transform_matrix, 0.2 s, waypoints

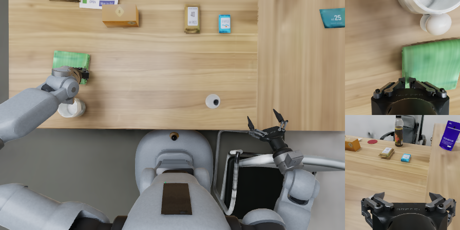R 303 -336 185, 79 22 -57, 27 -96 0, 102. L 496 418 43, 35 12 -93, 12 98 17, 10. Camera 315 9 1061, -3 0 -100, 0 -100 0
right matrix: 0.544 0.270 0.794 0.303 0.156 -0.963 0.220 -0.336 0.824 0.004 -0.566 0.185; gripper: 0.102
left matrix: -0.928 0.124 0.351 0.496 0.175 0.978 0.117 0.418 -0.329 0.170 -0.929 0.043; gripper: 0.010

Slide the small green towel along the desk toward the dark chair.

left matrix: -0.924 0.126 0.361 0.501 0.180 0.976 0.120 0.418 -0.338 0.176 -0.925 0.045; gripper: 0.000
